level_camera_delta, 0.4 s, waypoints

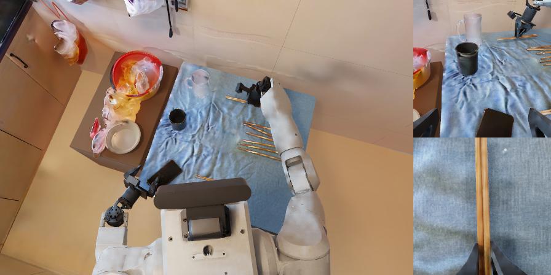R 192 1299 627, -32 94 10, 30 1 95, 11. L -250 1134 231, 48 28 83, 86 0 -50, 88. Camera 1330, -1 95 32, 100 1 0

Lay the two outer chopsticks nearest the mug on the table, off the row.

R491513506501499500489 L500498502499500501502
